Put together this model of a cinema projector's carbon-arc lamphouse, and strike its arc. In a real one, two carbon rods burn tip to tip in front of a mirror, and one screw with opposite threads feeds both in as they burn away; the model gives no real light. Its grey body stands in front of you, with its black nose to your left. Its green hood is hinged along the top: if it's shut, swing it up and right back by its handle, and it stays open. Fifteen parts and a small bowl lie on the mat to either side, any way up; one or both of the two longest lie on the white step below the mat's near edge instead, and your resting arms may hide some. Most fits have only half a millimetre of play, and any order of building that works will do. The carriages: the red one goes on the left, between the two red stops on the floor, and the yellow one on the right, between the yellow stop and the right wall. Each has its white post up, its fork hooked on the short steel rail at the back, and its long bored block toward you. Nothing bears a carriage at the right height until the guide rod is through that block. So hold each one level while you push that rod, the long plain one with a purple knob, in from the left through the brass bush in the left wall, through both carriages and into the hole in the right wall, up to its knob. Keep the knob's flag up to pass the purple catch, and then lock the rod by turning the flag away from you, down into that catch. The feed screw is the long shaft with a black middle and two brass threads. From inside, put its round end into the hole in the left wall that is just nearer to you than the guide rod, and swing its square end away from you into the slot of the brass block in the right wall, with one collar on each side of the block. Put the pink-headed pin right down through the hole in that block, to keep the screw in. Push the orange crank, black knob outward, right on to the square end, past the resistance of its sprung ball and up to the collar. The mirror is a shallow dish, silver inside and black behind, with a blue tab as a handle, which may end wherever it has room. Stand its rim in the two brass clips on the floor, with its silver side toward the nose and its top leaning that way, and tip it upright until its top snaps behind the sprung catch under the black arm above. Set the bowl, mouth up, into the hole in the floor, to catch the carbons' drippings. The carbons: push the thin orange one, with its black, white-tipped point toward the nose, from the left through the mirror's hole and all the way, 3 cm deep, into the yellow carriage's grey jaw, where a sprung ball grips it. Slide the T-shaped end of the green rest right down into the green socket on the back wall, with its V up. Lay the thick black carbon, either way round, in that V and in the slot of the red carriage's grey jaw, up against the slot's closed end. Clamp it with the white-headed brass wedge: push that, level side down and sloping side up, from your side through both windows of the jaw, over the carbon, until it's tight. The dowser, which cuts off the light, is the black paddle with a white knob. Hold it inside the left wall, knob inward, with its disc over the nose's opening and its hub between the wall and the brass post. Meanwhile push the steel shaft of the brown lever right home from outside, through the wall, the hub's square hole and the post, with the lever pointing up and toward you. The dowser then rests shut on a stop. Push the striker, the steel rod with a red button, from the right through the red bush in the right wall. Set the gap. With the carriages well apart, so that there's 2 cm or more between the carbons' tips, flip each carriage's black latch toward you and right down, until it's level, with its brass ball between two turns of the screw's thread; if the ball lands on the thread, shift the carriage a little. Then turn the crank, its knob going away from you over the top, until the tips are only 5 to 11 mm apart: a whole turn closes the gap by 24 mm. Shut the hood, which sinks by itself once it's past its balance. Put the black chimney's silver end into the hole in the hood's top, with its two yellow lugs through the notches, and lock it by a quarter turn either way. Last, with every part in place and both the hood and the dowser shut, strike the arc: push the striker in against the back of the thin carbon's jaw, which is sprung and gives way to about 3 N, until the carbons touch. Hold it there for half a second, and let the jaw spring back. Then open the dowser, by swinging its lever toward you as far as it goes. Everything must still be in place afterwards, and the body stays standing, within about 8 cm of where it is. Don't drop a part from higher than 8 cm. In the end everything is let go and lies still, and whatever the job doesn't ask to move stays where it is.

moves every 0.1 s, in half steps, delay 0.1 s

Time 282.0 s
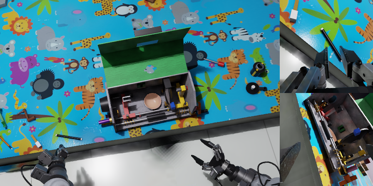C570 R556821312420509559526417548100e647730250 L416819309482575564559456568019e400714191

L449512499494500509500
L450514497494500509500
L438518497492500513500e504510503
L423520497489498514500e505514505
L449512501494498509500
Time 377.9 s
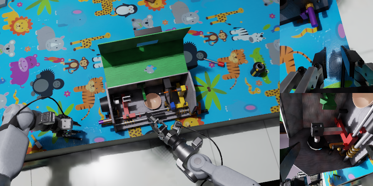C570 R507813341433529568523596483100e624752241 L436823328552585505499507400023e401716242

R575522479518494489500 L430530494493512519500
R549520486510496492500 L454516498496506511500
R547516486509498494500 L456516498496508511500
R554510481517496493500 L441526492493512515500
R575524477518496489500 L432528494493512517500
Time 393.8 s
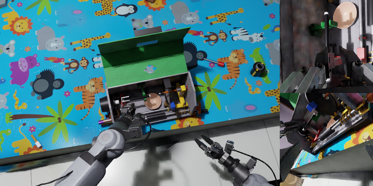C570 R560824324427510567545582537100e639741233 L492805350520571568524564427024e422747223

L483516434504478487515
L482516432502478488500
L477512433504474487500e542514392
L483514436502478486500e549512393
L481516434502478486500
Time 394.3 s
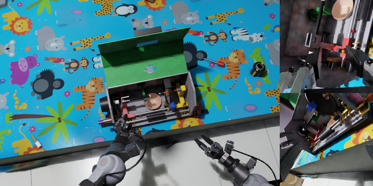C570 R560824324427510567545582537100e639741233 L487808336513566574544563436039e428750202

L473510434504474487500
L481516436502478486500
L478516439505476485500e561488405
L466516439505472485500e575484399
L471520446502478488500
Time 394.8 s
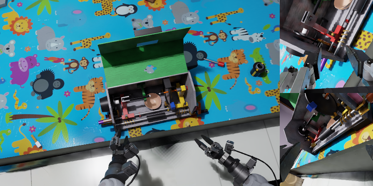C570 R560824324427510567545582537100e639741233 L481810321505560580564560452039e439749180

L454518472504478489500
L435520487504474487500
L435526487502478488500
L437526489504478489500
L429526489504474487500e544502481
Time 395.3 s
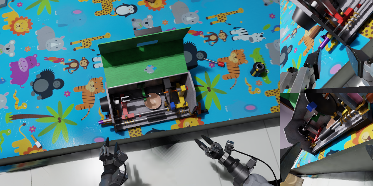C570 R560824324427510567545582537100e639741233 L468814316494556583580552471039e450746168

L437526489502476488500e537502486
L433526490504476489500
L430524492504474489500
L435526489502476490500
L439522491504478489500
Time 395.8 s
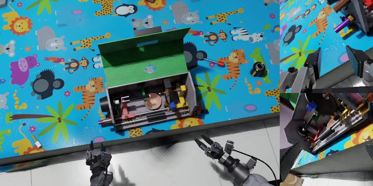C570 R560824324427510567545582537100e639741233 L451819314482554583590543491039e458747166

L431526490504476487500e501504504
L435524490504476489500e493504507
L436520495506478489500
L432520496506476487500
L434520492504476491500
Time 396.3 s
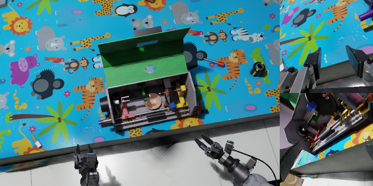C570 R560824324427510567545582537100e639741233 L435824312472552580594531513039e460749167

L434520494504476489500e493508515
L432522496506474487500e485508518
L436518497506480491500
L440520495504480489500
L430520494504474487500
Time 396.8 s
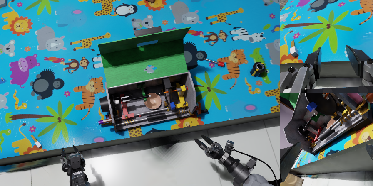C570 R560824324427510567545582537100e639741233 L420829310461553576592520533039e460751171

L438516497506476489500e488510520
L436518497506476489500e478508520
L438522495504478489500
L442518496504480489500
L462510497503488494500
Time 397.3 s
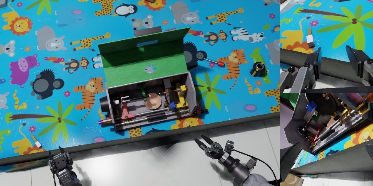C570 R560824324427510567545582537100e639741233 L404833309452554569585508552039e459754176

L470508499503490496500e480502511
L472510499503488492500e476500512
L471508501503490494500
L477506502503492496500
L478508498501492496500
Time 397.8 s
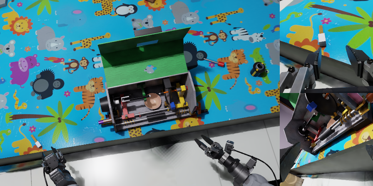C570 R560824324427510567545582537100e639741233 L398835308449555566580503560039e457755178

L480506498501494496500e483500507
L482506499500494498500e479498506
L484504501500496498500
L489506502503496496500
L490504500
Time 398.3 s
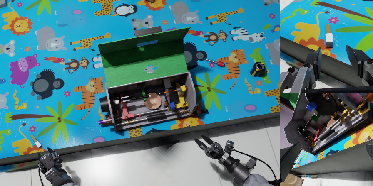C570 R560824324427510567545582537100e639741233 L394836308447555564577500563039e455755180

L492502499
L498502502
hold
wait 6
L485512514
L475522526
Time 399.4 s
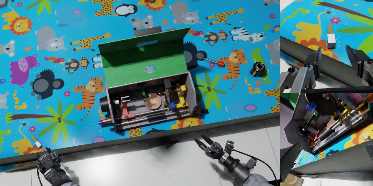C570 R560824324427510567545582537100e639741233 L393837308447555564577499564039e454755181

L475518524502498502500
L480516519
L487518518e480504523
L487514516e478502520
L490508510
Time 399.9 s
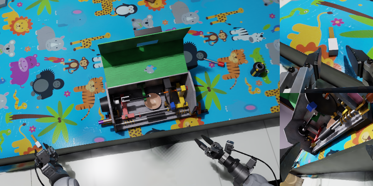C570 R560824324427510567545582537100e639741233 L387841314446554564576499565039e452758188

L495508507
L494508509
L492508511
L492510511
L490510508
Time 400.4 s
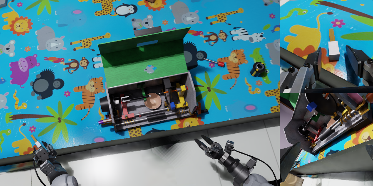C570 R560824324427510567545582537100e639741233 L385843316446554564576499565039e450758192

L493506505
L498502502
hold
hold
hold
L500500502500502500460
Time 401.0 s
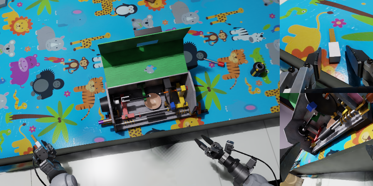C570 R560824324427510567545582537100e639741233 L385844317446554564576499565039e450759193

L498500502500500500460
L498500500500500500473
L500500500500500500485
L500500498500500500485
L500500498500500500485
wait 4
L500472500
L500444500
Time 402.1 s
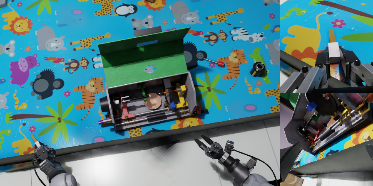C570 R560824324427510567545582537100e639741233 L385843317447555564577499564016e449758192

L505420505
L513412506502504502490
L525400508502508500490
L529390507504510501490
L534382512504510503490
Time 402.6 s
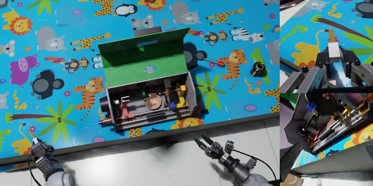C570 R560824324427510567545582537100e639741233 L388824318449555566579499562016e447755184

L537386511502508502490
L538382513504510501490
L536382513504510501490
L533382510504510501490
L536380513504510501490
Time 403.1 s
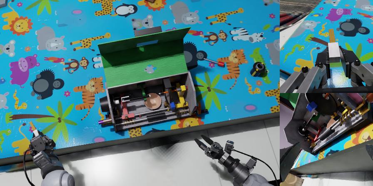C570 R560824324427510567545582537100e639741233 L399794320455554571584499554016e443749177

L541386511504510503490
L550390515504510503490e457478501
L560426515504508501490e452480506
L572456519504510503490
L578480520500510500490
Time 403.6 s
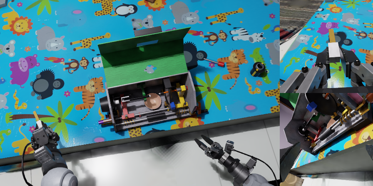C570 R560824324427510567545582537100e639741233 L412774323460552575588499548016e437746177

L546484514e469492517
L548490515502504500490e460488517
L560494517502506502490
L580498520502508500490
L551496513e482500523
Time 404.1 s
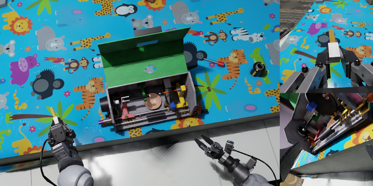C570 R560824324427510567545582537100e639741233 L426772327463552577590499544016e433746181

L552498513500506498490e475498526
L562494519502508500490
L577494522502508500490
L551496513e490508531
L551496513502504498490e484504534
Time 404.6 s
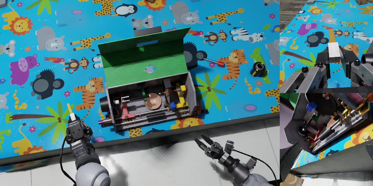C570 R560824324427510567545582537100e639741233 L440773330467552579592498540016e433750188

L562494517502506502490
L578498520500508500490
L550500515
L546504514502504500490e494506532
L558510514502506502490e495508540
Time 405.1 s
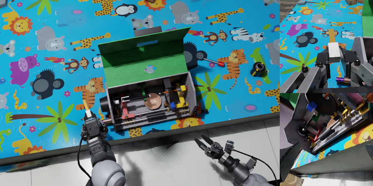C570 R560824324427510567545582537100e639741233 L453772333469551580593498537016e435753194

L574514517500510502490
L547508512
L541522511500504500490
L544536514502506500490e502506525
L558550514500508500490e503508527
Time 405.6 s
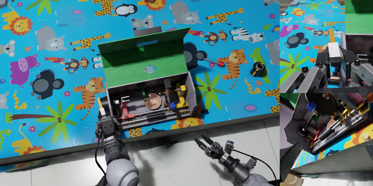C570 R560824324427510567545582537100e639741233 L468777336474550583595497531016e437755201

L535532510
L529538507500504502490
L529550509502506500490
L537568509500506500490
L521546506
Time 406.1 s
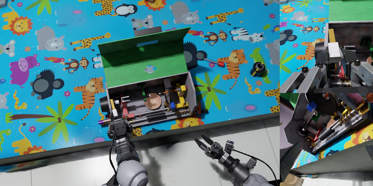C570 R560824324427510567545582537100e639741233 L476789338478549584596498527016e438757204

L523546506498504502490
L527552511500506502490
L531562508500506502490
L520544503
L517536505500504502490
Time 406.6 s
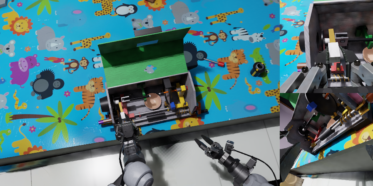C570 R560824324427510567545582537100e639741233 L482800339481550585597498523016e441758206

L517532509
L515532507500504500490
L513526504
L509520504
L509516504
